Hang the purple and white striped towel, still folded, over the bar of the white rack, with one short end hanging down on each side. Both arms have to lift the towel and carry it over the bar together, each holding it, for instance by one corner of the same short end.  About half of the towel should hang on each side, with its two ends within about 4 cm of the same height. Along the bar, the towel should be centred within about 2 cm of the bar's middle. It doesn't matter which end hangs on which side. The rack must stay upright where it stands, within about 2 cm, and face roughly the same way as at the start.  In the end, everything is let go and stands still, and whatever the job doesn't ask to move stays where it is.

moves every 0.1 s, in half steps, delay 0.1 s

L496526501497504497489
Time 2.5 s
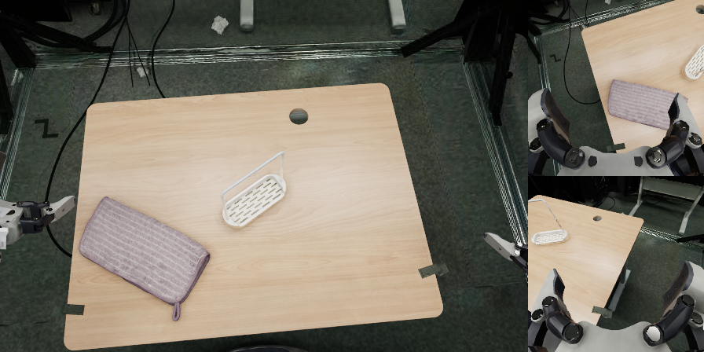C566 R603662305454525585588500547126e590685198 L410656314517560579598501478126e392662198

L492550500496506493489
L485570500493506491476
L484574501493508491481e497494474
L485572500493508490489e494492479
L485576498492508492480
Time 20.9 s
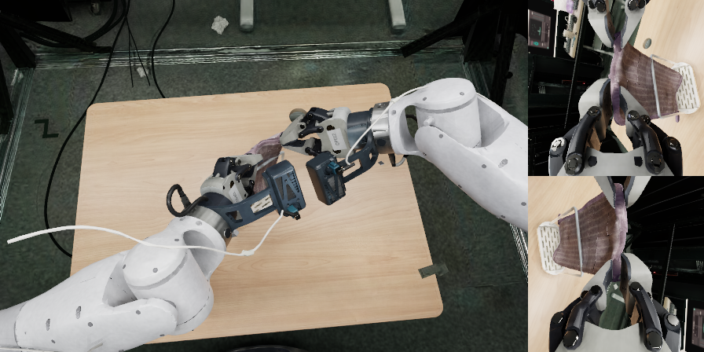C566 R507649330412545513467421551008e614623262 L497646322537541583532579447008e404650246

R530542458 L535542455
R525546464502500501493 L533548462502502501493
R524554466505500503493 L529554465505502503493
R521558465501498502493 L528558465501502504493
R512562478502500501493 L519562478503502503493
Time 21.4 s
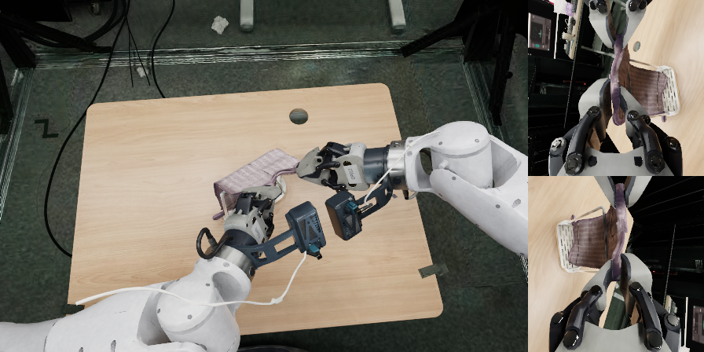C566 R515661320411543514468419549007e622626252 L505657312537539585531581450007e408657243

R505570488503500503493 L511572487
R503568489 L507570490501502504493
R499568496501498502493 L503566495
R492570502 L497572503502500501493
R494568500500500500493 L496568501
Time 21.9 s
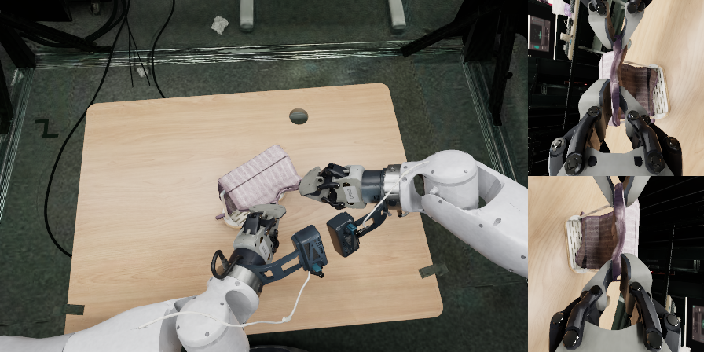C566 R516676319410541516470416546007e622630250 L506673311536536586529583453007e408660238

R486560510e482532516 L491560511499502504493
R481552520e475534524 L483552521
R479542521 L481544522e493508481
R485528513 L487532514e498510484
R487522512 L489522513
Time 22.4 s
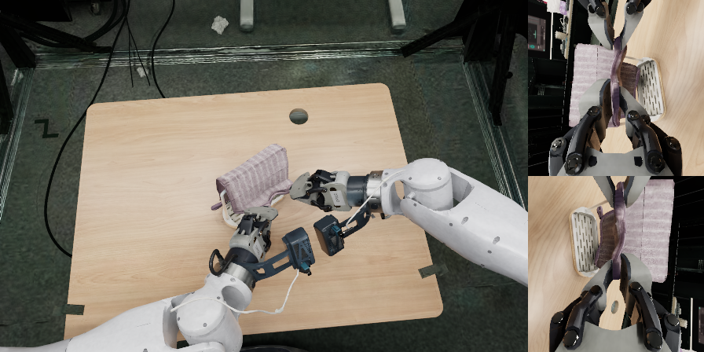C566 R513689323410541516470416546007e617636255 L503685314536537586528584453007e406662235

R487518512 L487518514
R487516512 L489516512499500498493
R490514509 L491514511
R492512508 L494512508
R493510506 L494510508
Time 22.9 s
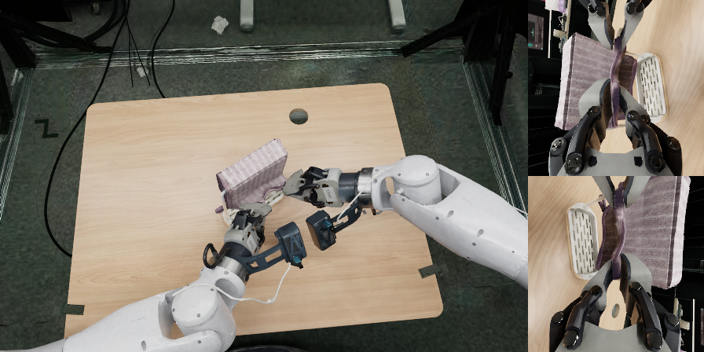C566 R510692326410541516470416546007e613638258 L501689318537536586528583453007e405662233

R491508505 L494510508
R491510505498498499494 L492510508
R491508505 L492508508
R494504502 L495504505
hold
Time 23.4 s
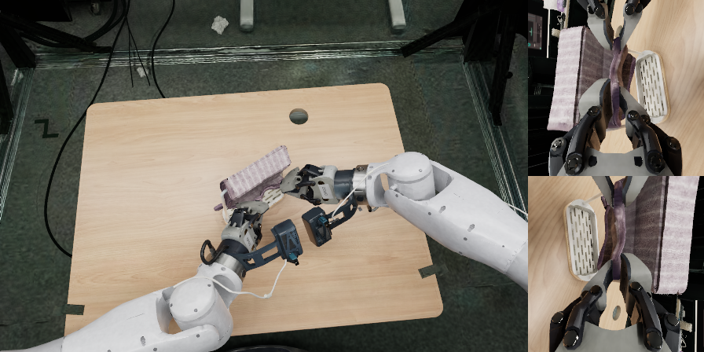C566 R509694328410541516470417547007e611639260 L499691319537537586528583452007e404661233

hold
hold
hold
hold
hold
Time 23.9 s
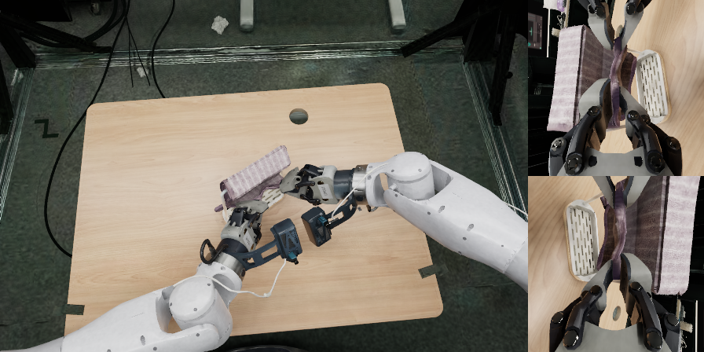C566 R509694328410541515470417547007e611639260 L499691320536537586528583452007e404661233

hold
hold
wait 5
R500500500500500500519 L500500500498500499519
R500500500500500500519 L500500500498500499519
R504498501500502500527 L499500496500498500527
